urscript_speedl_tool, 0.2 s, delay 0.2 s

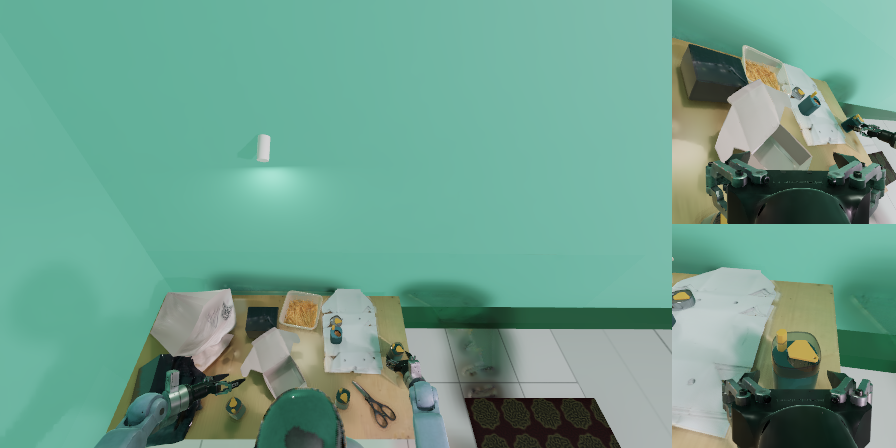R 302 1386 544, -12 64 76, 99 0 16, 87. L -333 1194 380, 65 57 51, 75 -57 -33, 104. Camera 1427, 2 72 70, 100 -2 0

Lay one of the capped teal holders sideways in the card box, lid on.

speedl(in_tool([0.002, 0.000, -0.001, 0.01, -0.02, 0.01]), a=5) # right
rq_move(209) # right
speedl(in_tool([-0.010, 0.027, 0.059, -0.17, -0.06, -0.19]), a=5) # left
rq_move(0) # left
